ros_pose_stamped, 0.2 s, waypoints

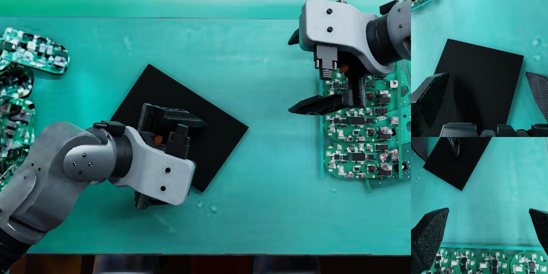R 264 -105 62, -17 67 -73, 96 -5 -27, 82. L 165 17 22, -1 -71 -71, -94 25 -24, 82. Camera 154 9 694, 6 -1 -100, 0 -100 1
right_pose: {position: {x: 0.2636, y: -0.1049, z: 0.0620}, orientation: {x: -0.706, y: -0.604, z: -0.165, w: 0.330}}
right_gripper: {position: 0.0822}
left_pose: {position: {x: 0.1650, y: 0.0170, z: 0.0223}, orientation: {x: 0.526, y: -0.759, z: 0.312, w: 0.224}}
left_gripper: {position: 0.0822}

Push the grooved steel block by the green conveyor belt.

right_pose: {position: {x: 0.2667, y: -0.1023, z: 0.0665}, orientation: {x: -0.703, y: -0.606, z: -0.172, w: 0.330}}
left_pose: {position: {x: 0.1776, y: 0.0039, z: 0.0283}, orientation: {x: 0.530, y: -0.755, z: 0.316, w: 0.223}}
